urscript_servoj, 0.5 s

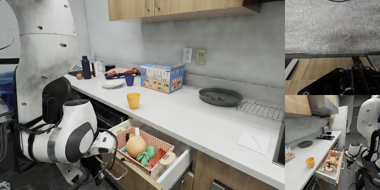R joints 24 29 -14 -158 -27 193 37, 348 91 74, 8 0 -100, -3 100 0, 0. Camera 176 -346 599, 64 68 -36, 73 -69 -1
servoj([0.4141, 0.5098, -0.2440, -2.7626, -0.4747, 3.3605, 0.6516])
rq_move(255)

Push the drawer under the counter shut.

servoj([0.3186, 0.5548, -0.1912, -2.6121, -0.5170, 3.3111, 0.6347])
